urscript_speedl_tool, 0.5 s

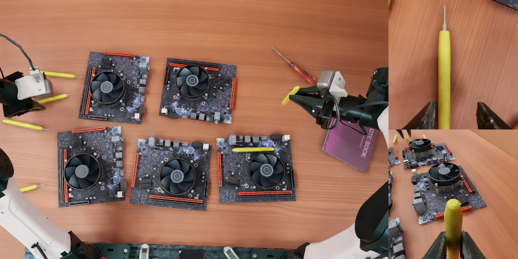R 241 708 236, -86 35 38, 41 3 91, 10. L -412 831 257, 33 94 7, 26 -2 -97, 33. Camera 863, 1 98 21, 100 -1 0

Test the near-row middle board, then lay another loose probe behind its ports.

speedl(in_tool([0.000, 0.000, 0.000, 0.00, 0.00, 0.00]), a=5) # right
rq_move(255) # right
speedl(in_tool([-0.009, 0.000, 0.023, -0.02, 0.00, -0.01]), a=5) # left
rq_move(159) # left
